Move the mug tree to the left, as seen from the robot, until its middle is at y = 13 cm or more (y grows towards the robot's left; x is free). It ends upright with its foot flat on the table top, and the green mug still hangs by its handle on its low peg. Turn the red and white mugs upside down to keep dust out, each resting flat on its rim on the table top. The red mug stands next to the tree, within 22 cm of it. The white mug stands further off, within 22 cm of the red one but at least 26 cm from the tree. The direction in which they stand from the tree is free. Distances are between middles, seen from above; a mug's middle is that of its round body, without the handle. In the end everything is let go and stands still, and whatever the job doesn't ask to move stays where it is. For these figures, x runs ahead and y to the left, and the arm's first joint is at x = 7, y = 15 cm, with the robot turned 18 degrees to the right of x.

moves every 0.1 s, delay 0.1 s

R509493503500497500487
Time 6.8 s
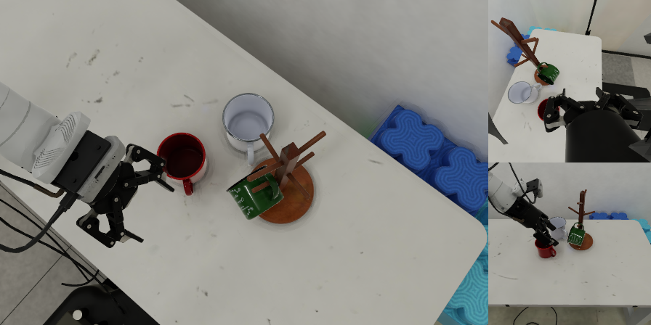C576 R464665268552579467451496413089e340569283

R517487506500494499487
R524481508500489498477
R526478509500484497484
R526476509501482497484
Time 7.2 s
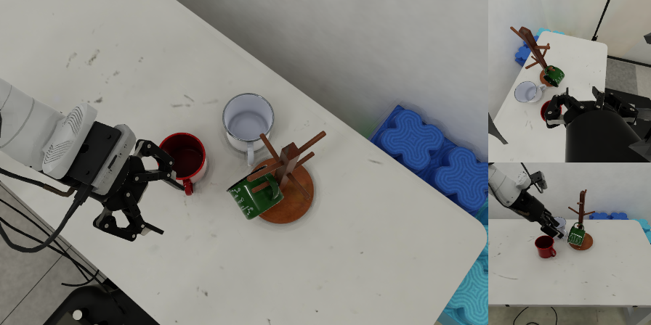C576 R471659271557578473463495407068e342567278

R524478508502482497492
R524480508502482497491
R522481508502482497494
R522481509502482497494
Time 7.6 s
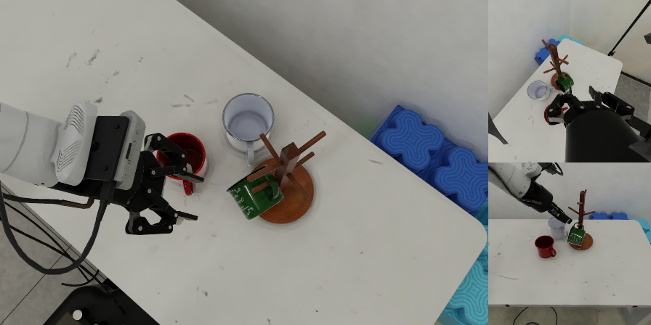C576 R482651274565575490489496401054e346563259

R522481508502482497500
R523482508503481498500
R523482509503481498500
R523482509503483498500
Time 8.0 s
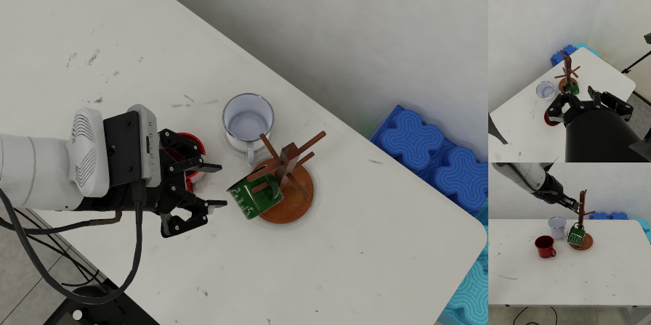C576 R492643278568572512521497402050e356564234

R523482509503484498500
R523484508503485498500
R521487507503487499500
R517491505503491500500
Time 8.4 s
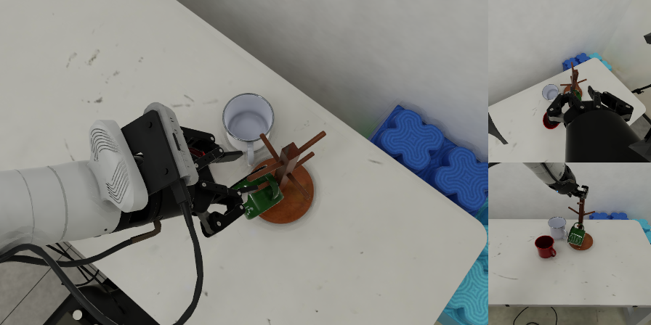C576 R500636281566570527540498409050e366568218

R513494504502495500500
R509497503501497500500e507501502
R507497503501497499500e503499505
R505498499
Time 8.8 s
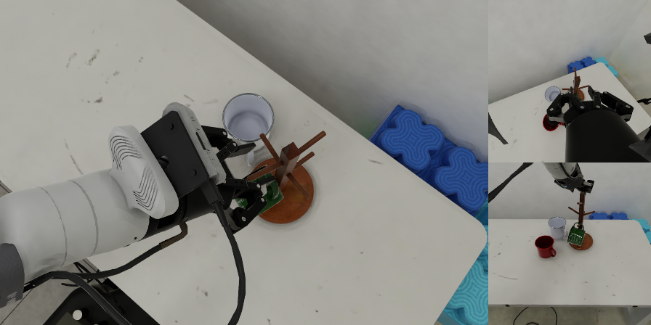C576 R505634283563569535548500412050e373572213

R504499500500499500500
R504500501
R505500502500498500500
R505500503
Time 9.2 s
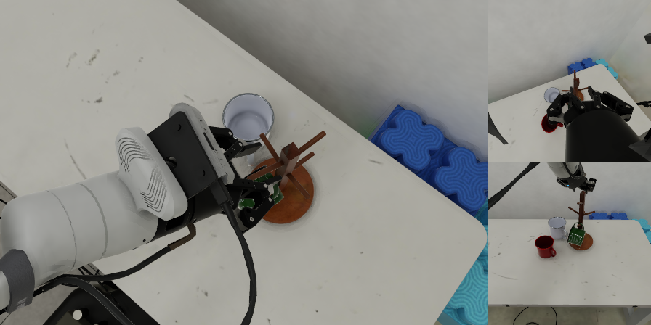C576 R506634284563569536550499413050e375572214

R505500502501498500500e502498507
R503501502e499497507
R503500497
hold
